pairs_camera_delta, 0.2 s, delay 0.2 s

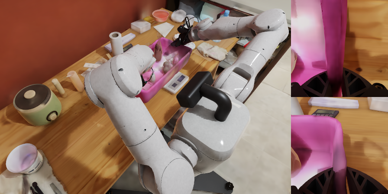R 178 -342 1132, -60 5 80, 58 -65 48, 12. L -105 -67 928, -34 34 88, -58 66 -48, 11. Camera 868, 0 -59 -81

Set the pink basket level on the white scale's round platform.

R: position x=+20 y=-13 z=+11 rotation rx=+0.5 ry=-0.1 rz=-0.2 grip=-12 | L: position x=+19 y=-11 z=+12 rotation rx=+0.0 ry=+0.1 rz=+0.1 grip=-11
